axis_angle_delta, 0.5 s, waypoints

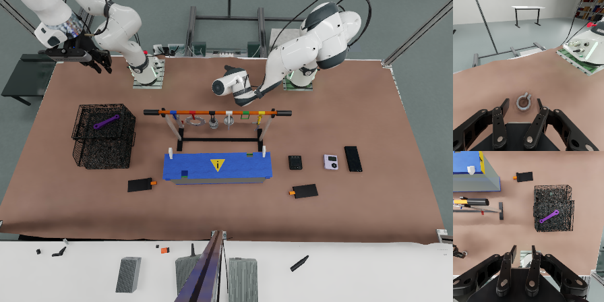R 322 -480 438, 0 0 -100, -1 -100 0, 40. L 79 94 62, -64 32 -70, 45 89 0, 68. Camera 868 27 1050, -31 0 -95, -1 100 0

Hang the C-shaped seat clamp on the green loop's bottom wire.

right position: 0.0 0.0 0.0; gripper: 4.0
left position: -0.9 0.3 -3.6; rotation: -0.22 -0.70 0.68 0.8; gripper: 6.8
